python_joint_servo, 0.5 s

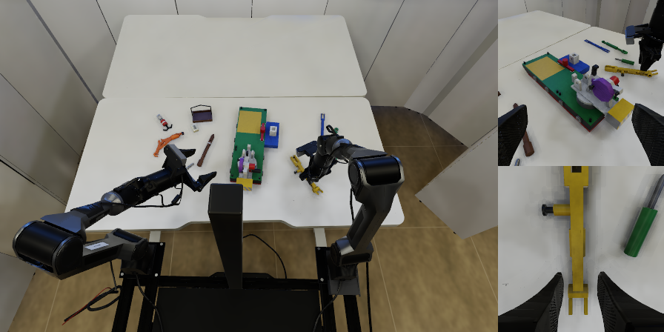R joints 8 105 -53 0 43 -21, 293 -255 44, 0 1 -100, 50 -87 0, 31. L joints -19 64 -16 54 -33 -37, 247 126 198, 64 -68 -37, -73 -68 0, 99. Camera -198 -17 968, 50 0 -87, 3 -100 2
right.servo_j([0.146, 1.837, -0.923, 0.004, 0.753, -0.361])
right.gripper.move(0.031)
left.servo_j([-0.332, 1.116, -0.271, 0.946, -0.570, -0.649])
left.gripper.move(0.099)

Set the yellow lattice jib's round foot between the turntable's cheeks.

right.servo_j([0.156, 1.885, -0.879, -0.009, 0.663, -0.349])
left.gripper.move(0.100)
